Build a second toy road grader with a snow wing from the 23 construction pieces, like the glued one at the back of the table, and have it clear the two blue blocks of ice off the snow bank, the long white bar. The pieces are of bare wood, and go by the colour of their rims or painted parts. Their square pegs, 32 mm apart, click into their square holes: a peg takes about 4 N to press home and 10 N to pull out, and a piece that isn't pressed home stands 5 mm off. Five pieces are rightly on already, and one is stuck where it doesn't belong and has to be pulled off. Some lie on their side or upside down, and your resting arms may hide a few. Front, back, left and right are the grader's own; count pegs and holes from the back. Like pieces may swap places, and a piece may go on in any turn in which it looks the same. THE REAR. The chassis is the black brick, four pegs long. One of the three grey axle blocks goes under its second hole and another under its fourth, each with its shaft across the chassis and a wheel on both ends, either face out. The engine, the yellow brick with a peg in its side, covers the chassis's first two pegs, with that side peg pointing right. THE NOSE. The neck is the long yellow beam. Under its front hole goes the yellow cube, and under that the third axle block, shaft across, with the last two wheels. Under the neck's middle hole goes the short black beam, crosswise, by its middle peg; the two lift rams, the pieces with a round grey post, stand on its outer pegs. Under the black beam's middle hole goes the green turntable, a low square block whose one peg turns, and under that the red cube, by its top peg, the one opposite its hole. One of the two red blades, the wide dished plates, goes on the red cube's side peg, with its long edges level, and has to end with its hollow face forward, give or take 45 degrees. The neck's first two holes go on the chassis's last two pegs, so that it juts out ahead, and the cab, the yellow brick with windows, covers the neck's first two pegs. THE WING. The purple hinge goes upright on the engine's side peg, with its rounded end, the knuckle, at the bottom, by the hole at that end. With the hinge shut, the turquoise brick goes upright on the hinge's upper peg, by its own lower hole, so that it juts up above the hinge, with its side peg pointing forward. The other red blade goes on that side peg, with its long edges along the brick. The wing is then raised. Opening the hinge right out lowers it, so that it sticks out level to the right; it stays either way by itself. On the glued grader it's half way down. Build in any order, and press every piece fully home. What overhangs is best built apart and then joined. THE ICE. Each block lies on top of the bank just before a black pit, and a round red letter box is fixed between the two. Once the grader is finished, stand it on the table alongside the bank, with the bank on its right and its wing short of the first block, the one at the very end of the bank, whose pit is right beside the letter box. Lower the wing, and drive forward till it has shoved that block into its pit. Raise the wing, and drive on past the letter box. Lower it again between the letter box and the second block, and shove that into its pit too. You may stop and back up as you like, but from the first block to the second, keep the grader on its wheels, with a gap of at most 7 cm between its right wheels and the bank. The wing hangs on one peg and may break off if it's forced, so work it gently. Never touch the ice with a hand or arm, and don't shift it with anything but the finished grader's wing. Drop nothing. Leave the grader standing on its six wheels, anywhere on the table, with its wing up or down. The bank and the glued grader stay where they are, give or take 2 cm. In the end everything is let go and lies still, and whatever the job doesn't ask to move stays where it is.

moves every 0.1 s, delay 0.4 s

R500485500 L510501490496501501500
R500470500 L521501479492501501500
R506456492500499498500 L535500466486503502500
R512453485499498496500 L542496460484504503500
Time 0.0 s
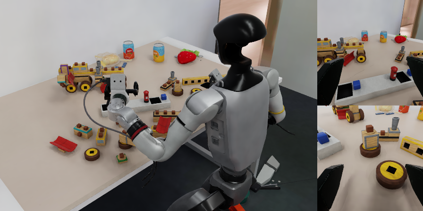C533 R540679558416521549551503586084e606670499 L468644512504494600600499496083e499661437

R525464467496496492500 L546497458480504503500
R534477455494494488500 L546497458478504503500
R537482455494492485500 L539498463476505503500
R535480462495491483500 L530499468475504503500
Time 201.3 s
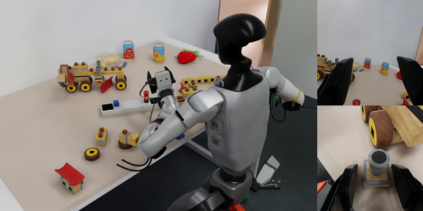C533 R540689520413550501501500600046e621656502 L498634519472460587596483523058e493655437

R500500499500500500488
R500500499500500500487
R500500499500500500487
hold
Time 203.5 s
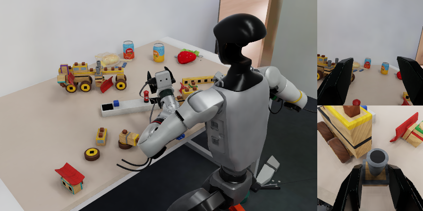C533 R547676534424550541547500588031e622657499 L498634519472461587596483523058e493655437

R528503539499540499490e472516513
R526505536498539499490
R524505534497537500490
R521505528497531500490
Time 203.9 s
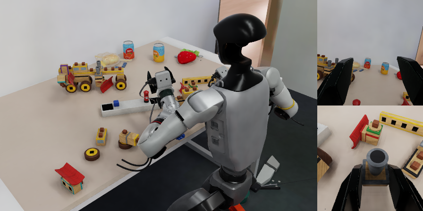C533 R554674548449548571582501558031e615664499 L498634519472461587596483523058e493655437

R519504524498526499490
R513508515499517499490
R508512509500509499490
R503510504500504500490
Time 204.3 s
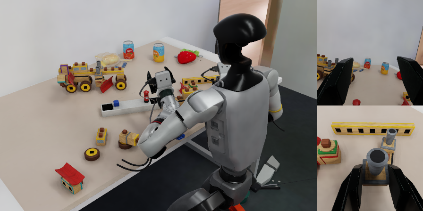C533 R562674560486549586599501516031e604670503 L498634519472461587596483523058e493655437

R499504502
R498500502
R498499501
R498499502
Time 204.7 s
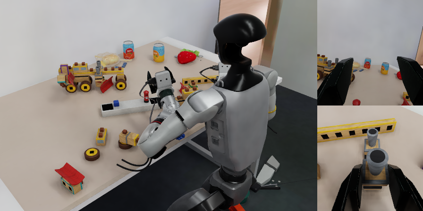C533 R567678565503551586600500496031e599671504 L498634519472461587596483523058e493655437

R498499502
R498499501
hold
hold
hold
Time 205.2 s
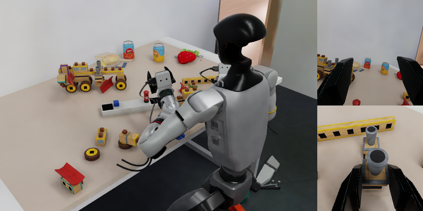C533 R567678565504551586600500495031e599671504 L498634519472461587596483523058e493655437

hold
R499503501500499499490
R499507501
R499508501
R501507500
R501506499
R501506499
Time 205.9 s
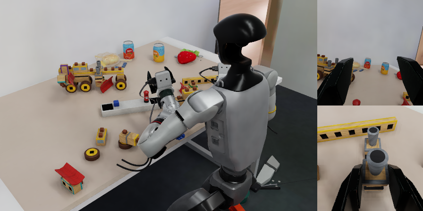C533 R566679566503550586600500496031e599671504 L498634519472461587596483523058e493655437

R500504499
R500503500
R501502499
hold
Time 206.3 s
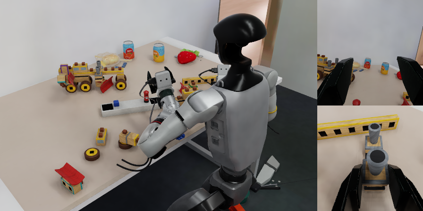C533 R566680566503550587600500496031e599671503 L498634519472461587596483523058e493655437

hold
hold
hold
hold
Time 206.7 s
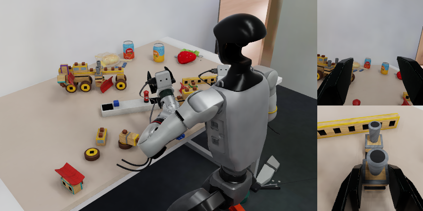C533 R566681566503550586600500496031e599671503 L498634519472461587596483523058e493655437

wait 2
R500501500
R500503499
R500503499
R500503499
R500503500
R500503500
R500504500
R500504500
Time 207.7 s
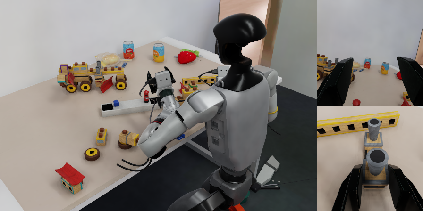C533 R567682565503550586600500496031e600671502 L498634519472461587596483523058e493655437

R501504500
R500505500
R500504500
R500503500
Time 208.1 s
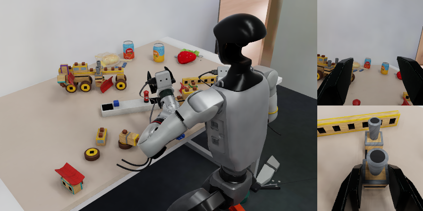C533 R566682565503550587600500496031e600671502 L498634519472461587596483523058e493655437

hold
hold
R501506498498500500490
R501510497497500499490
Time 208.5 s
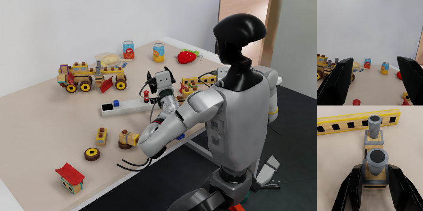C533 R566683565503550586600500496031e600672501 L498634519472461587596483523058e493655437

R501513497496500499490
R501516496495499498490
R501516495495499498490
R501514495496499498490
R501513495496499497490
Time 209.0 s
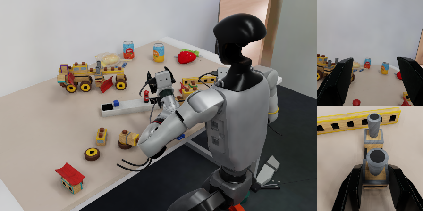C533 R567684565503551586600501496031e600672501 L498634519472461587596483523058e493655437

R501512495495499497490
R501512495495499497490
R501512495495499498490
R501512495495499498490
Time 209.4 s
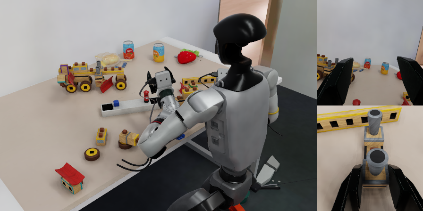C533 R567685565503551586600501496031e600672500 L498634519472461587596483523058e493655437

R501512495495499498490
R501512495495499498490
R501512495495499498490
R501512495495499498490
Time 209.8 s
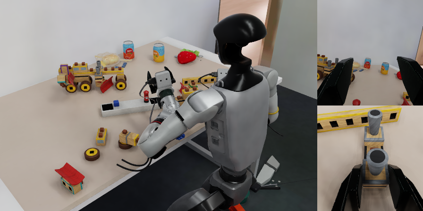C533 R567685565503551586600501496031e600672501 L498634519472461587596483523058e493655437

R501512495495499498490
R501512495495499498490
R501512495495499498490
R501512495495499498490
R500496497498499499490
R500481500500500500490
R493472501500493502490
R487465505501487505490
R481465506500480506490
R477465506499476507490
R479469504499478506490
R481474503498480506490
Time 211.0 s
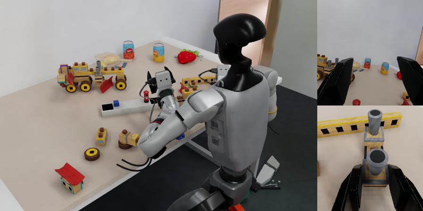C533 R565679565499551586600502501031e600671504 L498634519472461587596483523058e493655437

R488492501498488504490
R494506501498495502490
R499508501
R502503503
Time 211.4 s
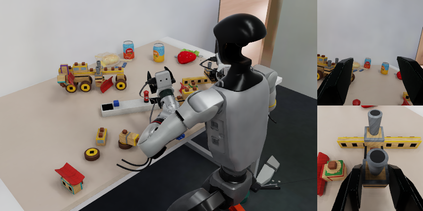C533 R558667568474550583596508526031e601666512 L498634519472461587596483523058e493655437

R501500502
hold
hold
hold
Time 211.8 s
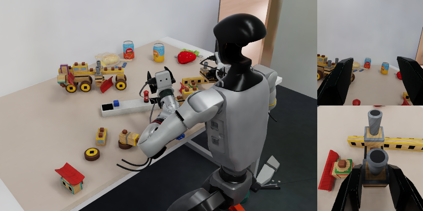C533 R555668567466551579594511533031e602665514 L498634519472461587596483523058e493655437

hold
hold
hold
hold
R489499497
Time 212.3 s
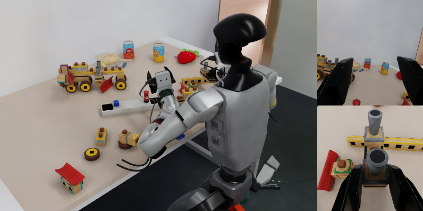C533 R556668568467551579594511533031e602665514 L498634519472461587596483523058e493655437

R478499493
R471501490501500500490
R472503489
R477502491
R479501492
R485501494
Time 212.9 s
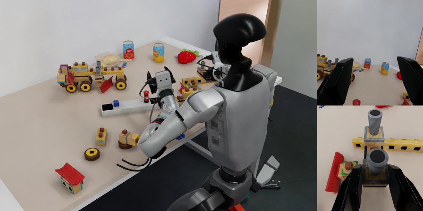C533 R551667567466550580594512533031e598666515 L498634519472461587596483523058e493655437

R487501495501500500490
R493502497
R495503498
R497504498
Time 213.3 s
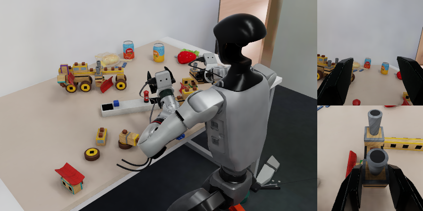C533 R543667564466550580594511533031e591668515 L498634519472461587596483523058e493655437

R498506498
R498504498
R498502498
R498501497
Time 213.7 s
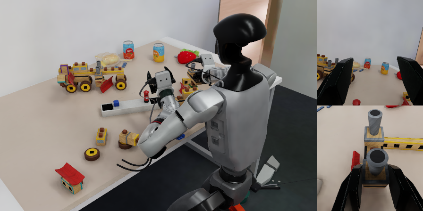C533 R541668563467549581594511532031e589668515 L498634519472461587596483523058e493655437

R498502497
R498502497
R498500499
hold
